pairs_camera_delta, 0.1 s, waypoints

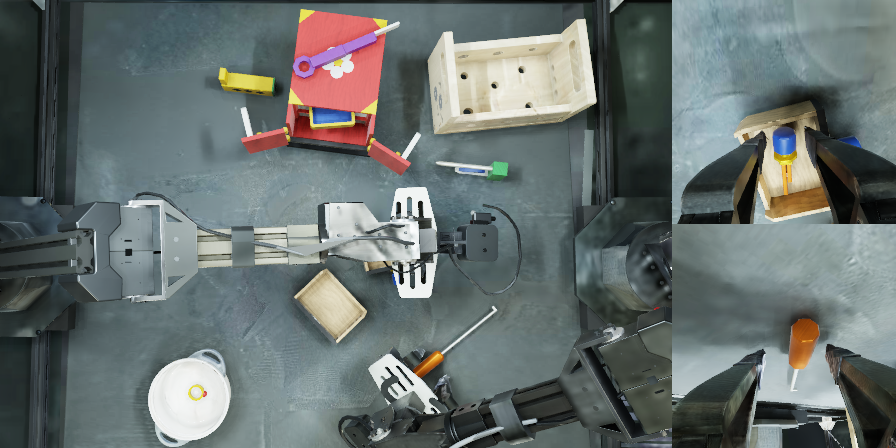R 142 216 924, 35 -25 90, -64 -77 4, 43. L 113 27 919, 19 5 98, 4 100 -6, 28. Camera 952, 2 -7 -100

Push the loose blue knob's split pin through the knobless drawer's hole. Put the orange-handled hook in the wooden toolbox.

R: position x=-2 y=+0 z=+0 rotation rx=-0.1 ry=-0.3 rz=+0.6 grip=+1 | L: position x=-4 y=+1 z=+14 rotation rx=+0.0 ry=-1.4 rz=-0.2 grip=-1
